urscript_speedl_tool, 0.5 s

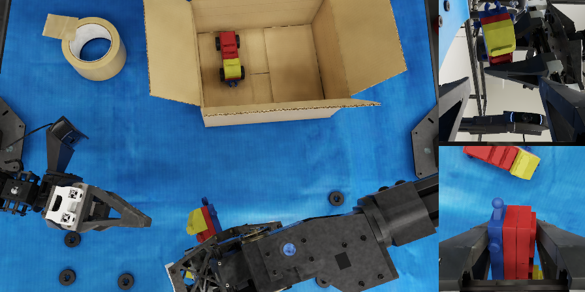R 5 531 -49, -20 98 -8, -91 -22 -36, 28. L -106 511 6, 98 1 -19, 2 -100 1, 52. Camera 681, 2 98 21, 100 -2 0

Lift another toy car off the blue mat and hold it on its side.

speedl(in_tool([0.012, -0.006, -0.013, -0.04, 0.00, -0.03]), a=5) # right
rq_move(185) # right
speedl(in_tool([-0.001, -0.015, 0.073, 0.00, 0.00, 0.01]), a=5) # left
rq_move(22) # left
